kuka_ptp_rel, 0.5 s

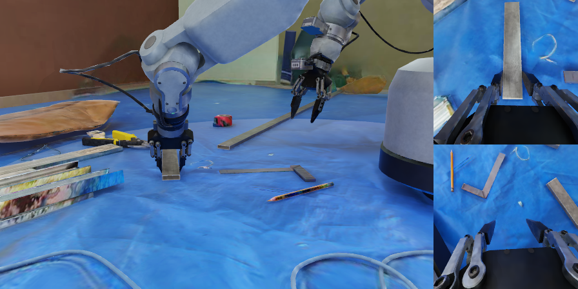R joints -16 49 -78 109 67 -34 30, 252 -20 101, 19 33 -93, 87 -50 0, 70. L joints 52 -57 -9 -56 4 6 48, 466 277 13, 34 -46 -82, -81 -58 0, 38. Camera -7 979 266, 44 -87 -23, -89 -45 0

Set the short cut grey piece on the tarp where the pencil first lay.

R: GRIP(69.6)
L: PTP_REL {A1 2.78, A2 2.97, A3 -1.55, A4 -11.40, A5 -1.26, A6 7.81, A7 1.94}
L: GRIP(0.0)
